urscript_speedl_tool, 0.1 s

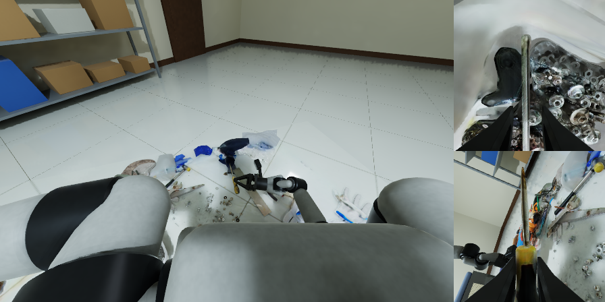R 43 564 363, -98 5 18, 12 91 39, 19. L -340 709 110, 10 100 2, 89 -8 -44, 26. Base. Camera 759, 0 71 70, 100 0 0

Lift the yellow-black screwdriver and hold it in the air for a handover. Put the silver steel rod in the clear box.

speedl(in_tool([0.005, -0.035, 0.039, 0.23, 0.19, 0.17]), a=5) # right
rq_move(255) # right
speedl(in_tool([-0.003, 0.031, -0.081, -0.08, -0.04, 0.02]), a=5) # left
rq_move(178) # left
set_base([0.000, 0.000, 0.00])
